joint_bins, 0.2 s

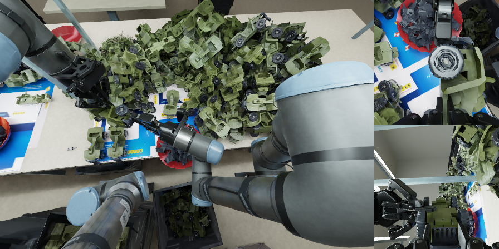R joints -5 -109 -138 67 68 91, 282 166 311, 46 89 -1, -2 0 -100, 37. L joints -74 -69 -104 -108 80 -229, 323 256 337, -14 -21 -97, -91 41 5, 8. Camera 70 2 759, 37 -4 -93, -6 -100 2

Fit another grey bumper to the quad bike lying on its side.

128 128 128 128 128 128 0 129 128 129 127 128 129 72
